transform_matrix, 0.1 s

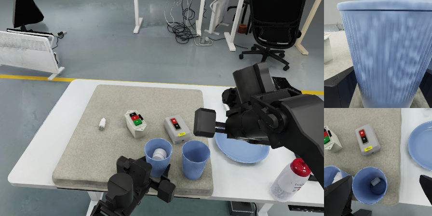R 377 -84 197, 56 24 -79, 12 -97 -21, 86. L 370 77 40, 90 -42 -12, -43 -90 0, 64. Camera -1 38 605, 74 6 -67, 9 -100 2
right matrix: 0.819 0.117 0.562 0.377 -0.028 -0.970 0.243 -0.084 0.573 -0.214 -0.791 0.197; gripper: 0.086
left matrix: 0.109 -0.428 0.897 0.370 -0.049 -0.904 -0.425 0.077 0.993 0.002 -0.120 0.040; gripper: 0.064

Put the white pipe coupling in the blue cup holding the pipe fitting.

right matrix: 0.717 0.336 0.611 0.368 0.228 -0.941 0.250 -0.137 0.659 -0.040 -0.751 0.206
left matrix: 0.116 -0.420 0.900 0.370 -0.038 -0.907 -0.419 0.078 0.993 0.014 -0.121 0.036; gripper: 0.053
